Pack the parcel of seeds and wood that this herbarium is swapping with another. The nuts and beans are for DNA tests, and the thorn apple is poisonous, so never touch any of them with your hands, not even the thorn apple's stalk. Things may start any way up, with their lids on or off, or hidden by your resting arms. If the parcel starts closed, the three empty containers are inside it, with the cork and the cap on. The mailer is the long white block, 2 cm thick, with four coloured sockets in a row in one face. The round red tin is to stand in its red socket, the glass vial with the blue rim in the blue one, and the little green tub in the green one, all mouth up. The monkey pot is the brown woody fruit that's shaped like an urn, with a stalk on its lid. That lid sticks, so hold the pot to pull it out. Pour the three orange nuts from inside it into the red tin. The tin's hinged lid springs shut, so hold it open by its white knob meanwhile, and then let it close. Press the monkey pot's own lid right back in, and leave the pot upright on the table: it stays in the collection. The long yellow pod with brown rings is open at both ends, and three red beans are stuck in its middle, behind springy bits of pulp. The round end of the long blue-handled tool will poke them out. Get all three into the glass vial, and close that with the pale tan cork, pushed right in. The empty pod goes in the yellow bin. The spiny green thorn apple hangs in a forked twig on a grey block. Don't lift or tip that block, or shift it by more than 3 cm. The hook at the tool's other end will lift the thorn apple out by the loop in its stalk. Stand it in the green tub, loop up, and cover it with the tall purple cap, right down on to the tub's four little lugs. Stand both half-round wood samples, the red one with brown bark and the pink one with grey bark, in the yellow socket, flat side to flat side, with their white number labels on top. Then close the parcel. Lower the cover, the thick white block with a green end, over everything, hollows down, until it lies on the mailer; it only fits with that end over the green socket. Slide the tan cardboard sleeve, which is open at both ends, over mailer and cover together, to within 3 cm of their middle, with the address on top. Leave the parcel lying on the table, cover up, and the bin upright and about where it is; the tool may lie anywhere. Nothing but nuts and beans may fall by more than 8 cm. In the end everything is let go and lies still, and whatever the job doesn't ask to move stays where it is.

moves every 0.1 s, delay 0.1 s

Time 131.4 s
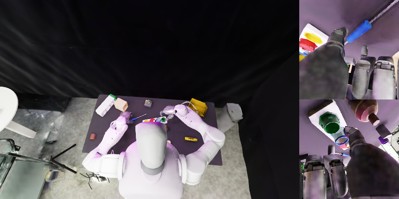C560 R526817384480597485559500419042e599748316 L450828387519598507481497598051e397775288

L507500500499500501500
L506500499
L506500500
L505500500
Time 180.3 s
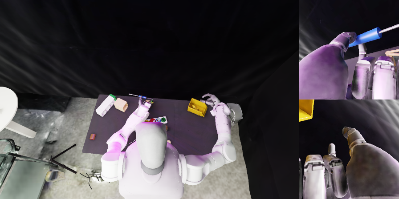C560 R607783414431562536441480422036e611752295 L475806435508487599511599512014e433776320

hold
hold
L504498501500501500490e500499501
L517492503502506500490e500496505
L533484505506512499490e499492510
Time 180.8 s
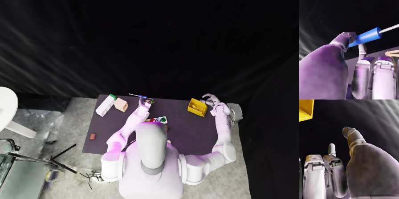C560 R607783414431562536441480422036e611752295 L476806435510487599512599512014e433775321

L547477504508518499490e499487514
L557475501508523500490e499484516
L563474496508528501490e499480519
L564478488508531503490e498477520
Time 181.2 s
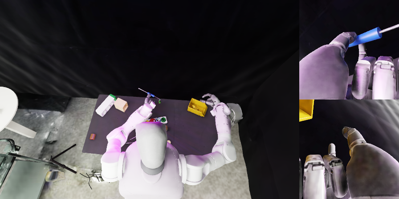C560 R607783414431562536441480422036e611752295 L498797436538476589517597518014e433769327

L560485481507532506490e498475520
L552494475505533509490e498474519
L541503471503533512490e497473517
L528511469501530514490e497473515
